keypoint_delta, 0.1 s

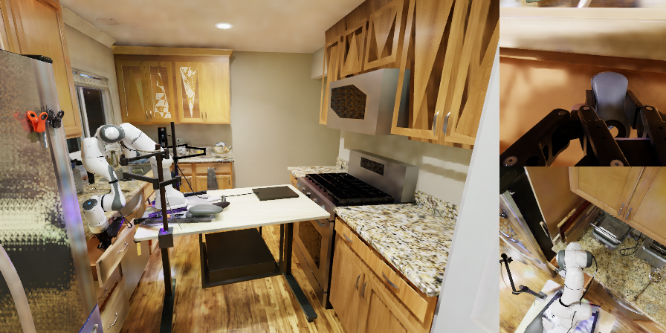R -834 792 1206, -3 95 31, 11 31 -94, 30. Camera 663, 0 24 97, 100 0 0

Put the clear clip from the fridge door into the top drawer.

R505500502503510470496491527
